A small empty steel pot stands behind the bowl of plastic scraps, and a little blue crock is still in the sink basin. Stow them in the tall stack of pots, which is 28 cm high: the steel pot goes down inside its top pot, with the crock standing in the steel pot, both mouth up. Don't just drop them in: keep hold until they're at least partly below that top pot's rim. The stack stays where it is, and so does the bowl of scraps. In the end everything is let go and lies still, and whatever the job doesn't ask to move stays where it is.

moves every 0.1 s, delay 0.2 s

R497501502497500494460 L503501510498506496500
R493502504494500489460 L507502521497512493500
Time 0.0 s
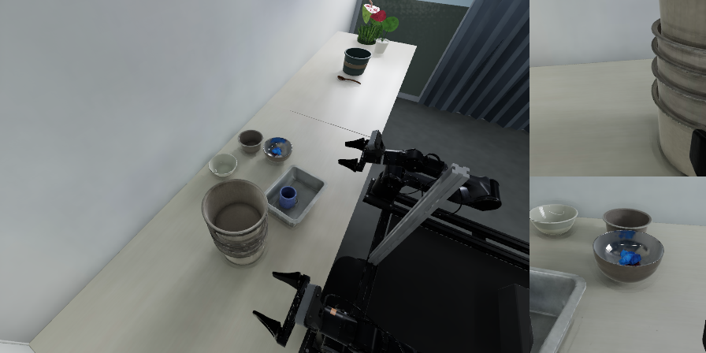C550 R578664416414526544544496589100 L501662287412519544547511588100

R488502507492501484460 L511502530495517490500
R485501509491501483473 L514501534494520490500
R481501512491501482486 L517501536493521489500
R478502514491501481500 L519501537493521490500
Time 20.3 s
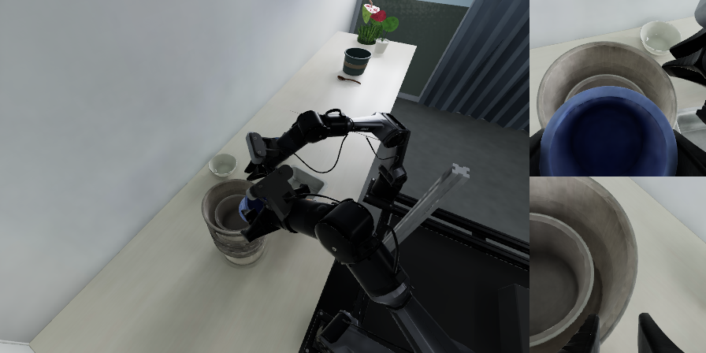C550 R489635362430571494477484596021 L495612322448563558574499567066

R518499531497507504500 L478513524495500495490
R523500537497509504500 L474518528494500494490
R515499528498507503500 L482516519495500495490
R516499528498507503500 L486524514493500493490
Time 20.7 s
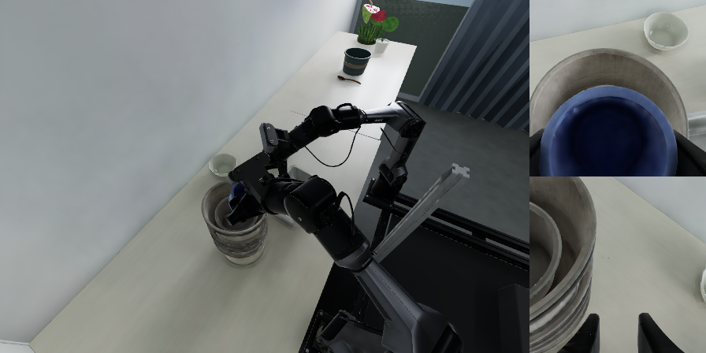C550 R496634371427568498485487598021 L488616331452569554574499567066

R519500530498507503500 L488530511492500492490
R524501536497508503500 L487537512490500491490
R516500527498506503500 L492529507492500493490
R516500527498507503500 L494529504493500493490
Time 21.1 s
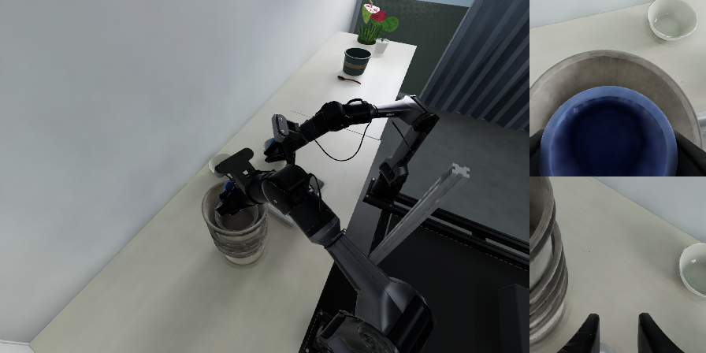C550 R503634381424565502493489599021 L482624337456575549574499567066

R519500529497507503500 L496531503493500493490
R524501536497509503500 L495538503492500492490
R517500527498506502500 L497531501494500493490
R517500525497506502500 L498531500495499494490
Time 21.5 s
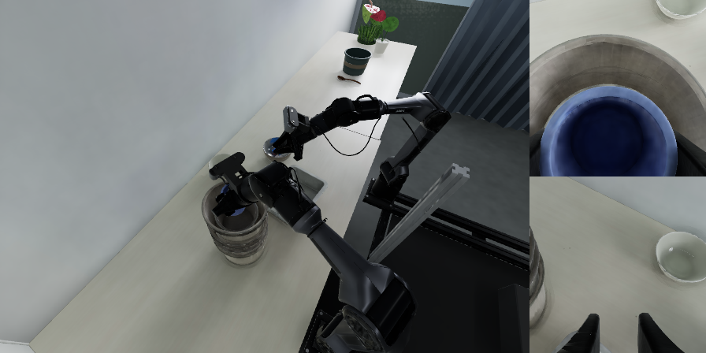C550 R510633390422563506501491600021 L480633339461581543574500567066

R519501528496507503500 L499530500496499496490
R522502532496508503500 L499531500496500496490
R517502525497506502500 L498526499497500496490
R514501520498504502500 L499523498497499497490
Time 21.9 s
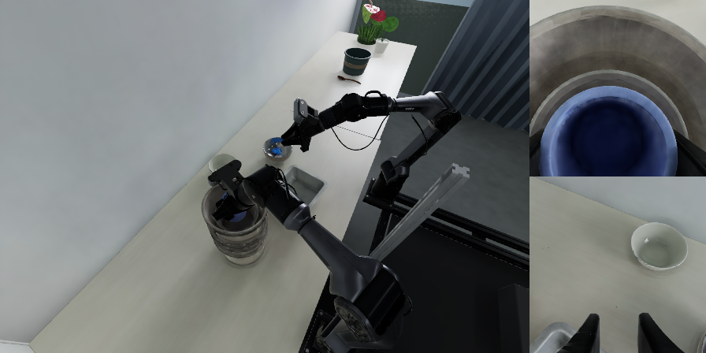C550 R517633399421560511509494599021 L479642340465585539574499567066

R512501518498504502500 L499520499498499497490
R512501517498504502500 L499519499498499497490
R510501515498503501500 L499517498498499497490
R508501513499503501500 L500515497498500498490
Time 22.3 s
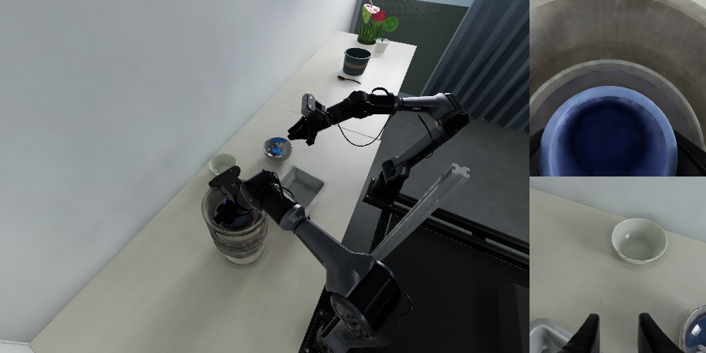C550 R523633406420558514515496599021 L479648340467587537574499567066

R506502511 L500513497
R505502509499502500500 L500512498
R504502509499502500500 L500511498498499498490
R504501508 L500511498498499498490
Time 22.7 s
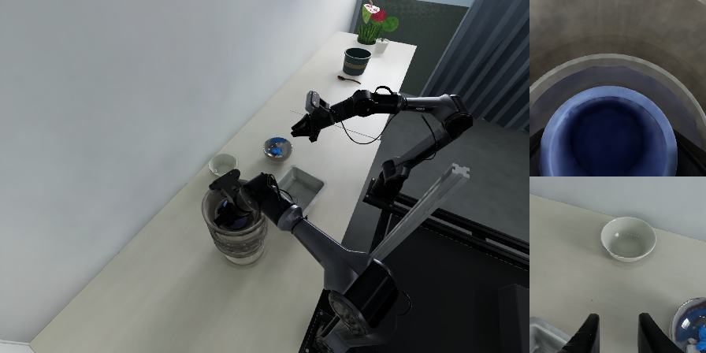C550 R526633410420557516518498598021 L479651341468588536574499567066

R505501509498502501500 L500512497498499498490
R503501506 L500510496
R501502504 L500507496
R500502502 L500506496
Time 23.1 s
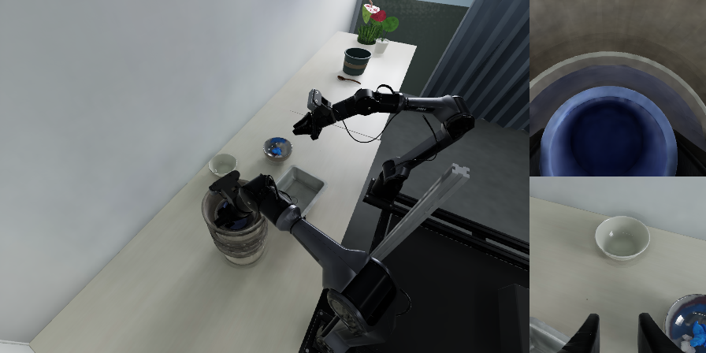C550 R527633413420557517520499598021 L478653341469588535574499567066

R499501502 L500505497
R499501502 L500505497
R499501502 L500505496
L500505497
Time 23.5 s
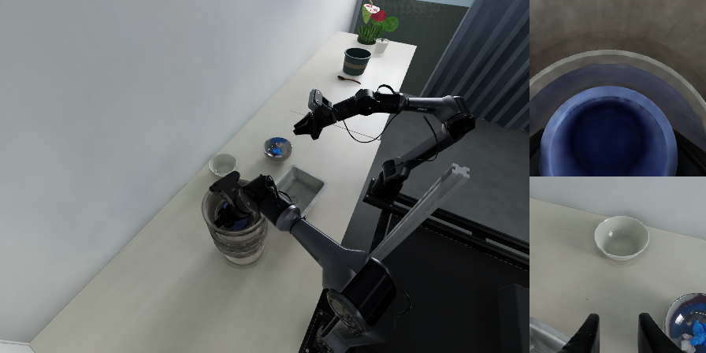C550 R528633413419557517520499598021 L478654341469588535574499567066

L501503498
L500502499
L500502499
L500502499
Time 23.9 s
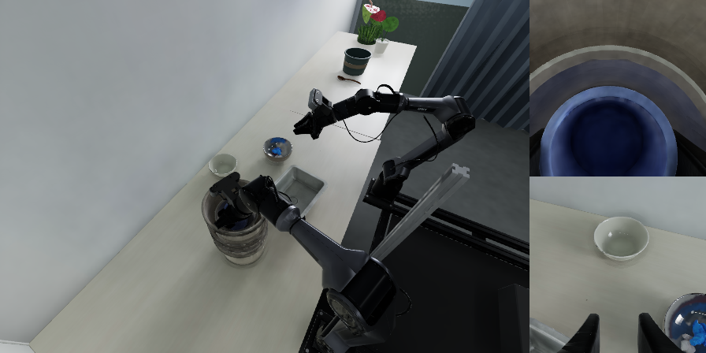C550 R528633413419557517520500598021 L479655340469589534574499567066

L500502499
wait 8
L501501499500500499515
L501501499500500499515
L500501499499500499513
hold
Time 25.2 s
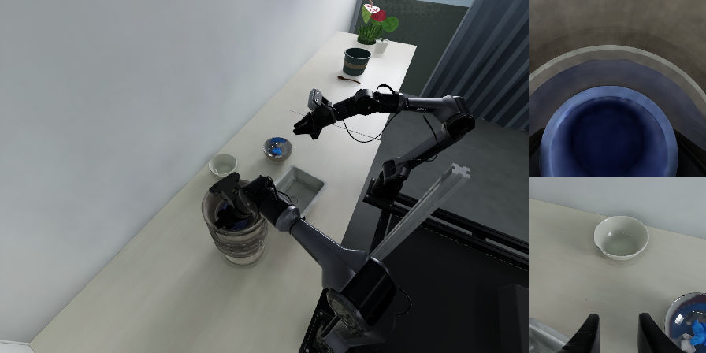C550 R527633413419557517520500598021 L478655340469589534574499568073

hold
hold
hold
hold
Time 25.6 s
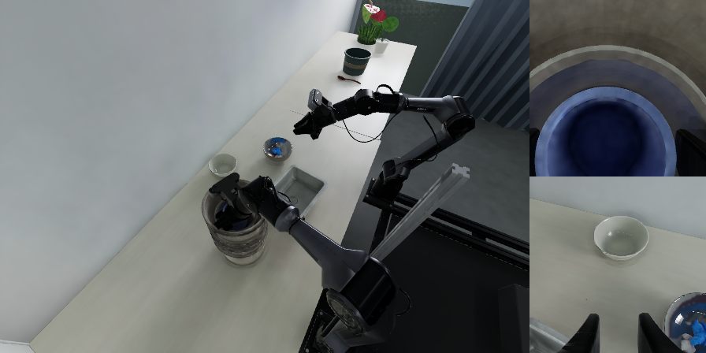C550 R527633413419557517520500598021 L478655340470589535574499568079

hold
hold
R500500500500500500540 L503484497502500502500
R500500500500500500540 L505470495504500503500
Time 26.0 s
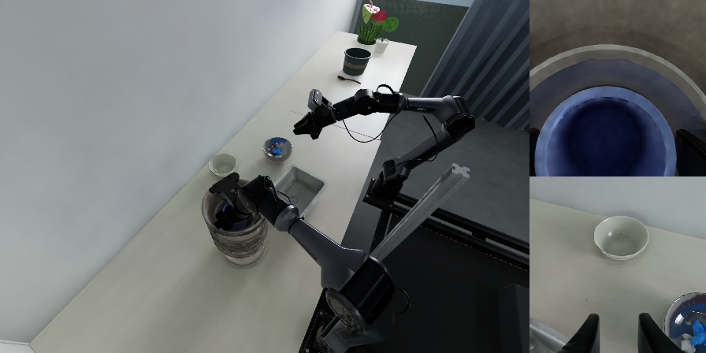C550 R527633413419557517520500598021 L479655340470589534574499568079

R500500500500500500540 L506464494504500504500
R500500500500500500540 L508457492506500505500
R500500500500500500532 L509455491507500506500
R500500500500500500516 L510456490507501507500
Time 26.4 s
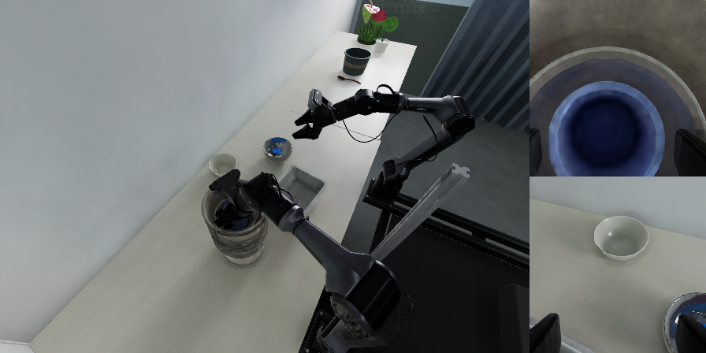C550 R527633413419557517520500598075 L480648339469588536574499568080

L516461484508501507500
L522468477509501508500
L524474475508500508500
L525479473508500508500
